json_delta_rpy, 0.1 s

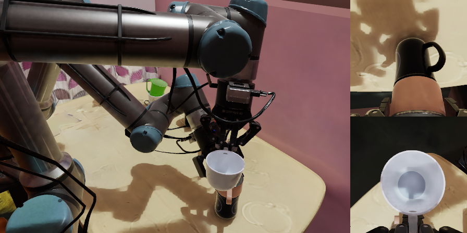R 380 -365 267, -23 -13 -96, -66 75 5, 12. L 449 -336 118, -5 -71 -71, 99 -10 4, 76. Camera 0 -677 655, 52 68 -52, 79 -61 0

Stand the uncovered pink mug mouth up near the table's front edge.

{"right": {"grip": 0.00}, "left": {"position": {"x": -0.1, "y": -0.1, "z": 7.7}, "grip": 0.40}}
